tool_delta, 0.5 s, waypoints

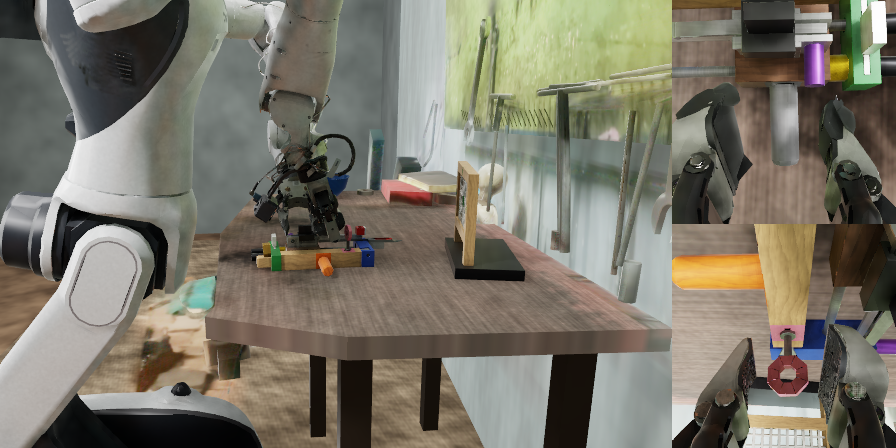R -4 275 1040, 29 95 5, -16 0 99, 41. L -72 289 1137, 12 69 -72, -99 1 -15, 44. Camera 336, 0 24 97, 100 0 0

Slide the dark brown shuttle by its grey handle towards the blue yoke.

R506499521500500500496 L485501516500499500490
